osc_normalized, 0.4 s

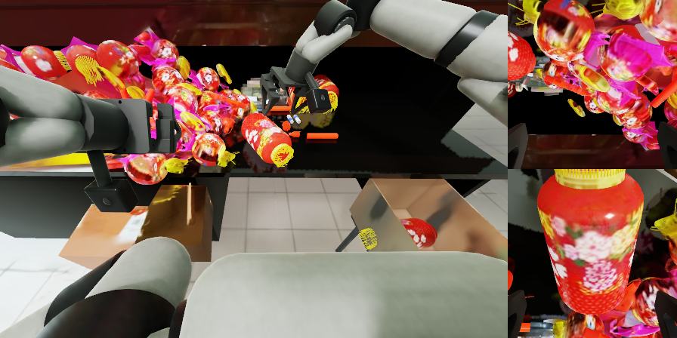R 487 -7 150, 15 29 -94, -44 88 20, 89. L 319 238 196, 80 -2 -61, 3 100 0, 89. Base. Camera 63 60 360, 71 1 -71, 0 -100 -1

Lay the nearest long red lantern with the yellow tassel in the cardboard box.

[0.076, 0.065, -0.120, -0.006, -0.002, 0.011, -0.98, 0.000, 0.000, 0.000, 0.000, 0.000, 0.000, -0.97, 0.000, 0.000, 0.000]
